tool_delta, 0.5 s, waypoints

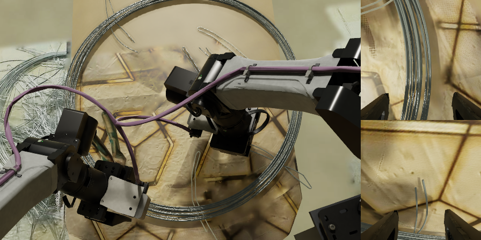R 59 818 236, 22 97 -8, 31 1 95, 39. L -158 810 117, 49 85 -16, -30 -1 -95, 56. Camera 852, -7 94 33, 100 8 0

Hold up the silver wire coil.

R501500499500500500499 L504495515501500500499
